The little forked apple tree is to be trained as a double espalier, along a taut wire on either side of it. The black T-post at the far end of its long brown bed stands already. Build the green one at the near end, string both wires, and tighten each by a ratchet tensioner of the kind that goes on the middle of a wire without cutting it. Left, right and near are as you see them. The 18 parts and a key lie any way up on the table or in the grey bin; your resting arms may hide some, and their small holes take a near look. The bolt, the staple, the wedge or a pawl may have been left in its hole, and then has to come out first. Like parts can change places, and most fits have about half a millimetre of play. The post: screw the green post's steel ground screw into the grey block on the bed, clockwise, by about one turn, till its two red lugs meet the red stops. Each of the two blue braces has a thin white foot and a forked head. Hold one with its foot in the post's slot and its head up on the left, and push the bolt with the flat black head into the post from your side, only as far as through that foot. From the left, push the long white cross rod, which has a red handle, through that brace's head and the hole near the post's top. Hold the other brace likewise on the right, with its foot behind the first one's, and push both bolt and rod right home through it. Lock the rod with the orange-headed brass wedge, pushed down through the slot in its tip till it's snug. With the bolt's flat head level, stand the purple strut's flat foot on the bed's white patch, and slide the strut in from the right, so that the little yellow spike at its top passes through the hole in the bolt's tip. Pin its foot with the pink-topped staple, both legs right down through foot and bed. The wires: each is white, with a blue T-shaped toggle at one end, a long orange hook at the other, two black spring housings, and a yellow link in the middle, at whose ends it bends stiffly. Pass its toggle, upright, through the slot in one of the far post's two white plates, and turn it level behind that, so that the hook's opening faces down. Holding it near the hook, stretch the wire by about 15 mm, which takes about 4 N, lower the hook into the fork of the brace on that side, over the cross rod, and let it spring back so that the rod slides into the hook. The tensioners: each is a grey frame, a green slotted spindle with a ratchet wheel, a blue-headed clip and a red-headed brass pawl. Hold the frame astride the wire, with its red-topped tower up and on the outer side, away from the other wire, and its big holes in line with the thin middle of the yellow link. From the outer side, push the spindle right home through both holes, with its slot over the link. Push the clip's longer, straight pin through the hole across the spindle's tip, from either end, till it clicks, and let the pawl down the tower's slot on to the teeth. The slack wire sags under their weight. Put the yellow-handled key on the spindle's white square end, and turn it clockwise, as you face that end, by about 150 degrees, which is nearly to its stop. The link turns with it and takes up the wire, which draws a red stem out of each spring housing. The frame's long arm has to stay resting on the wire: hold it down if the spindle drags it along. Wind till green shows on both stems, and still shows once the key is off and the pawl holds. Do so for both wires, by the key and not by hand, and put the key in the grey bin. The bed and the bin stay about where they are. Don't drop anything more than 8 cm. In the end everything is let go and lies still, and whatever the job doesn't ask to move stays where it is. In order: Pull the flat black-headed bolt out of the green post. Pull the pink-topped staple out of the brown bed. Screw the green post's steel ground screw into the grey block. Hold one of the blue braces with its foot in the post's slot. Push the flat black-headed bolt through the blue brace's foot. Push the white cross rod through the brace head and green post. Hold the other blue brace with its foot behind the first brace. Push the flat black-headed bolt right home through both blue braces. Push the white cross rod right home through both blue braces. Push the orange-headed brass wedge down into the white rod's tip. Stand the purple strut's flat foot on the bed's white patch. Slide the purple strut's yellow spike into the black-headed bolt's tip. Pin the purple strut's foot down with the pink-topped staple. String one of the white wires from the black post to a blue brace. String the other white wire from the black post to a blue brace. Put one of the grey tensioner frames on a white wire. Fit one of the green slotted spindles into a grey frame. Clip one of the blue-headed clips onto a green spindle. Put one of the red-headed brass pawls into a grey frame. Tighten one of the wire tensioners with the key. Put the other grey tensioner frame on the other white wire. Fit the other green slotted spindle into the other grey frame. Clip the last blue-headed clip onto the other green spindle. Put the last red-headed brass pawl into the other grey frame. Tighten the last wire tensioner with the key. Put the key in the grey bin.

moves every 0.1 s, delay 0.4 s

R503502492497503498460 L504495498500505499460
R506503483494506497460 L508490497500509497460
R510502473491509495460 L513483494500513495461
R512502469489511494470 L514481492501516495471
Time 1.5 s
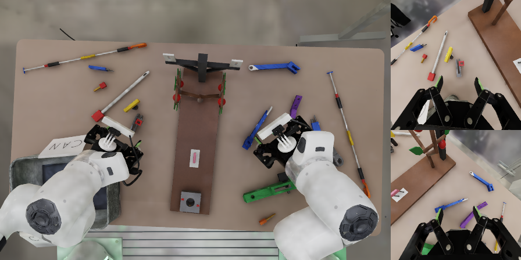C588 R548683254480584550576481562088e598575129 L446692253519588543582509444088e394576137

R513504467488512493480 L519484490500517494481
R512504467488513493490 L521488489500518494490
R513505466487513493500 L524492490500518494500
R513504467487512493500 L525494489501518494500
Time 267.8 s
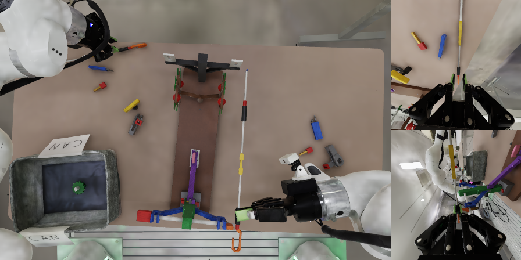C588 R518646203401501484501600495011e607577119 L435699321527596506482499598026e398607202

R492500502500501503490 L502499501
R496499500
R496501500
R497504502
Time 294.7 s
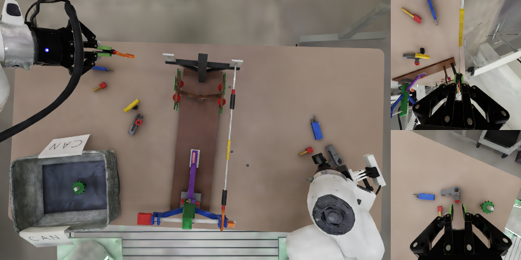C588 R594698221541591511541493409031e580581110 L445660302569570516520460589010e390585175

L510494471508509492490
L507495474507507492490
L507494472507506493490
L511492470509508492490
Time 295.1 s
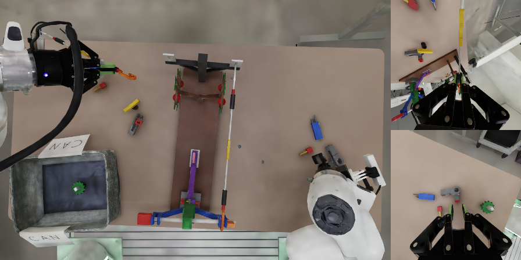C588 R594698221541591511541493409031e580581110 L448658291577562515526449582010e392581167

L508494473507507492490
L506494474507506493490
L509493471509509492490
L507494474507507493490
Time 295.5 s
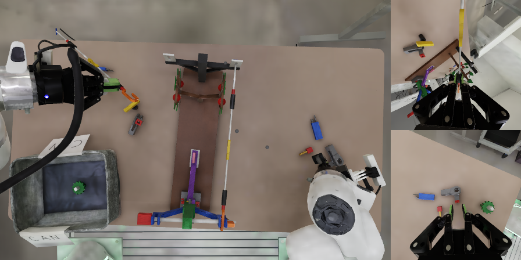C588 R594698221541591511541493409031e580581110 L452656278585551511528438573010e395579160

L507494474507506493490
L509492472509508492490
L508494473507507492490
L506494474507507493490
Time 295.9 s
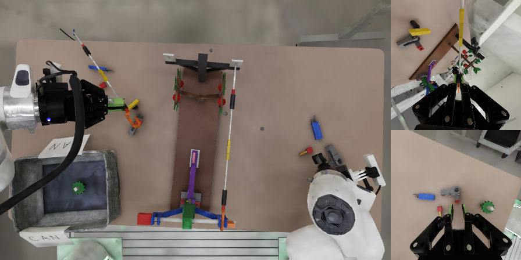C588 R594698221541591511541493409031e580581110 L455654266591541505529427562010e398577153

L509491471509508492490
L508494474507506492490
L508495474507506493490
L509492471509509492490
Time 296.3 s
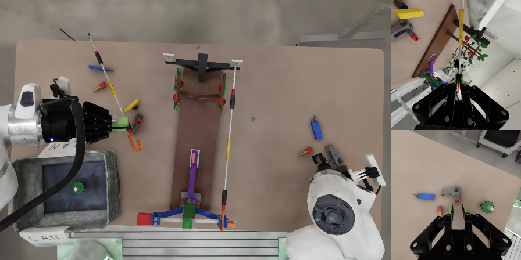C588 R594698221541591511541493409031e580581110 L457652256595532499528419552010e400577149

L507493474507507493490
L506494475507506493490
L509492470509508491490
L508493474507507492490
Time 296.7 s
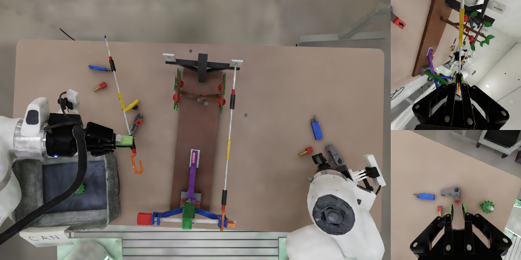C588 R594698221541591511541493409031e580581110 L461650243597522490524411540010e401576146

L507494475507506493490
L509492471509508492490
L508494474507507493490e497499493
L507496477507506494490e496499495
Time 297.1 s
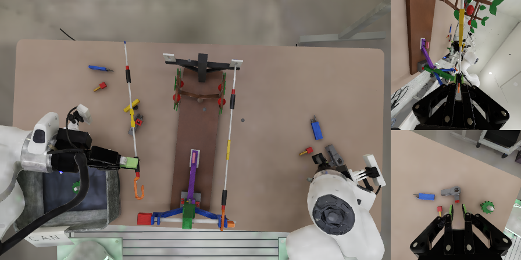C588 R594698221541591511541493409031e580581110 L464648230597512481517405527010e402576143

L507495477507507493490
L507496476506507493490
L503497487504503496490
L504499491503502497490
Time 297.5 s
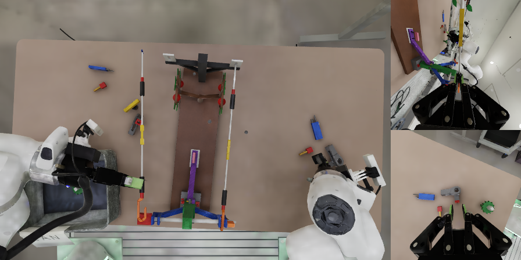C588 R594698221541591511541493409031e580581110 L467647221596506473511402517010e403576141

L507499490503502497490
L508501489503503497490
L506499493503502498490
L503498496502501498490
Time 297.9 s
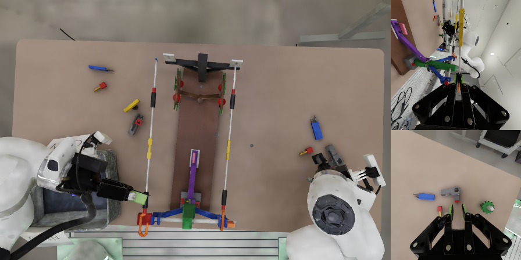C588 R594698221541591511541493409031e580581110 L469646214594502466506401511010e402576140

L503500499
L504503502
L505504505
L505503506
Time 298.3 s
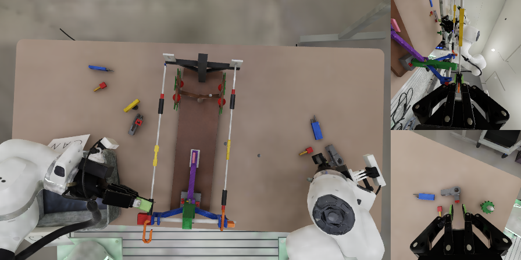C588 R594698221541591511541493409031e580581110 L471647210593500463504400508010e402576140

L502500504
L501498503
L501498502
L501498502
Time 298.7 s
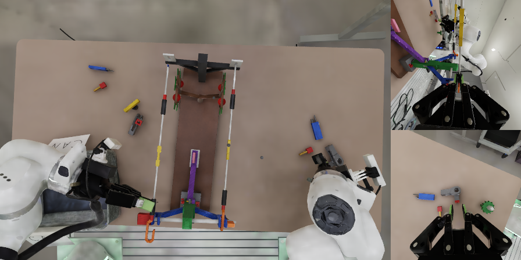C588 R594698221541591511541493409031e580581110 L472649210593500463503400508010e402576141

L501498502
L501498502
hold
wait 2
L500499503
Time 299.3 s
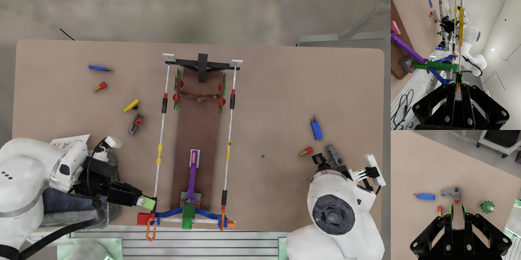C588 R594698221541591511541493409031e580581110 L473648211593500463503400507010e402576142

L501499506
L501499507
L501500504
hold
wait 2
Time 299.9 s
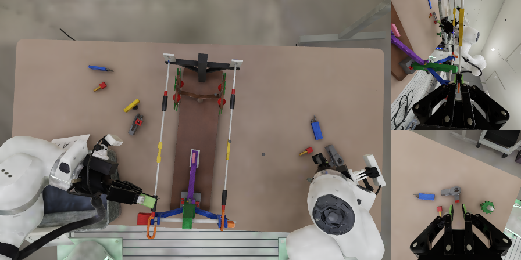C588 R594698221541591511541493409031e580581110 L473648213593499463502400507010e402576143

hold
L500500502
L500500504
L500500506
L501501507
L500501504
hold
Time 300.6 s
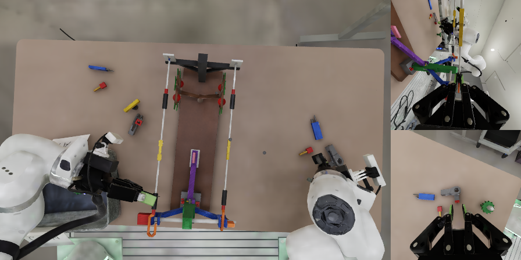C588 R594698221541591511541493409031e580581110 L473648213593500464503400507010e401576145

hold
hold
L500500503
L500500507
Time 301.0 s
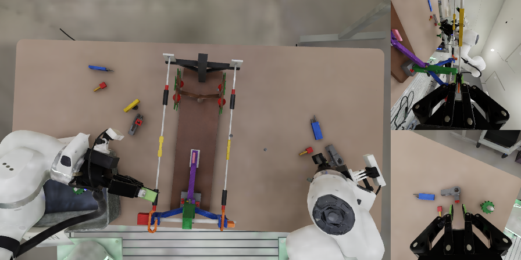C588 R594698221541591511541493409031e580581110 L474648215593499464502400507010e401576147

L500500507501501506490
L499501503501502513490
L500499499501502518490
L500499499501501518490
L500502500501501518490
L500502501501502518490
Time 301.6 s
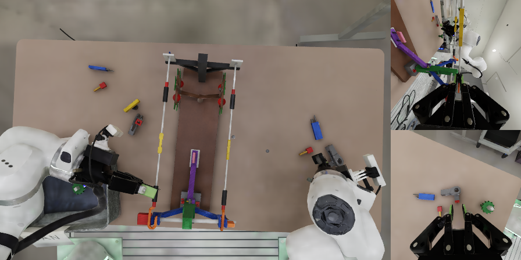C588 R594698221541591511541493409031e580581110 L473649217592508462511401506010e401576145

L500500500502502518490
L500500500502501518490
L500501500501501518490
L500501500501501518490
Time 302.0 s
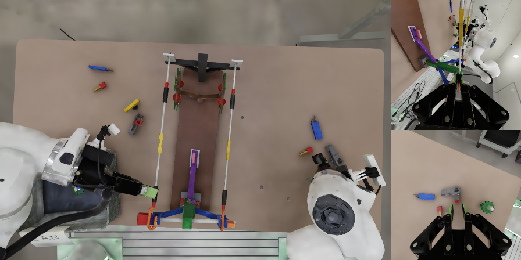C588 R594698221541591511541493409031e580581110 L473649217586533461538407503010e405576136

L500500501501502517490
L500500500501502517490
L500500501501501518490
L500500501502501518490
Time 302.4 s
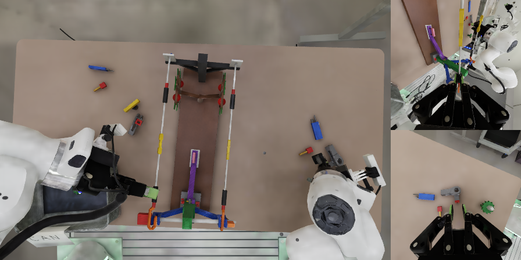C588 R594698221541591511541493409031e580581110 L473649217573556461561421500010e408577131

L499500500502502518490
L499501500501502518490e499499505
L499501502501501518490e497499509
L500500502501501518490
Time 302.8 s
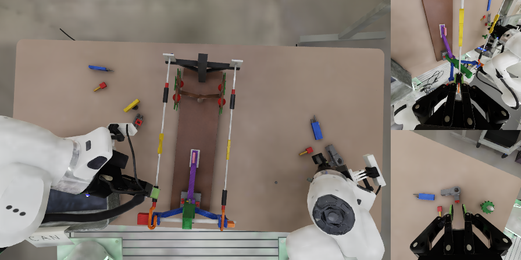C588 R594698221541591511541493409031e580581110 L473649217555574461579439496010e410577129

L500500502501502518490
L500500501500502518490
L500500502500501518490
L499500502500501517490
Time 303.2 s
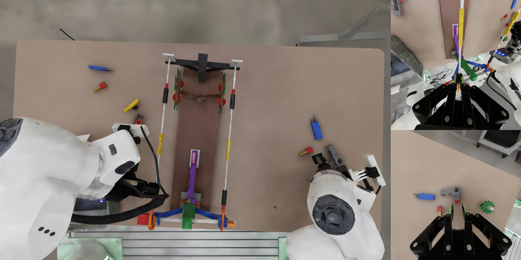C588 R594698221541591511541493409031e580581110 L473649217533587463592462492010e411577131

L499499501501502517490
L499499501501502516490
L500500496500500509490
L501501492
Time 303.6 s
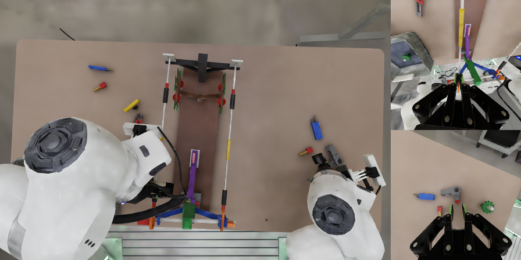C588 R594698221541591511541493409031e580581110 L473650217508593465599488490010e411577137

L499501489
L500501489
L501501489501500500490
L500502492
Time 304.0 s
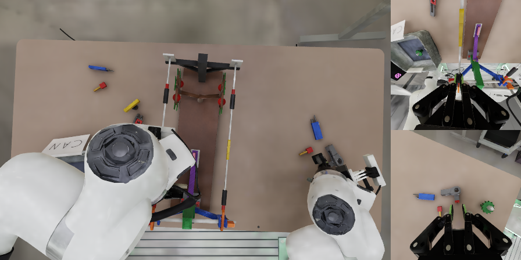C588 R594698221541591511541493409031e580581110 L473650215495594466599502489010e411577140

L500502492
L501501491
L501501490
L501501491
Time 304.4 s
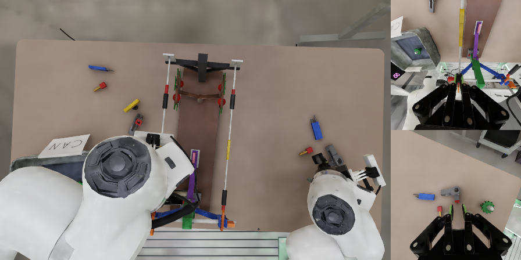C588 R594698221541591511541493409031e580581110 L473650213494595468599502489010e412578136

L500501493
L501500495
L501500496
L501500495
